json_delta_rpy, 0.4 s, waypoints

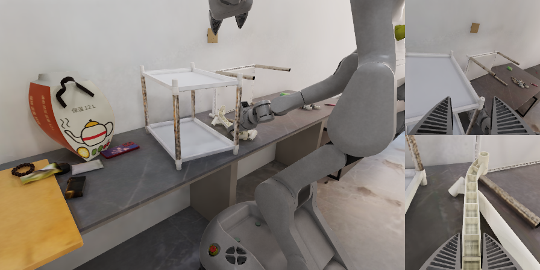R 527 -112 24, 77 -30 -56, -35 -94 2, 33. L 265 224 522, 65 -63 -42, -59 -77 24, 64. Camera -281 782 503, 70 -59 -39, -65 -76 0

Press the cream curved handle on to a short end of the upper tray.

{"right": {"position": {"x": 2.1, "y": 1.1, "z": 2.3}, "rotation": {"roll": 0.3, "pitch": -0.3, "yaw": 0.0}, "grip": 0.00}, "left": {"position": {"x": 0.1, "y": -0.1, "z": 0.2}}}
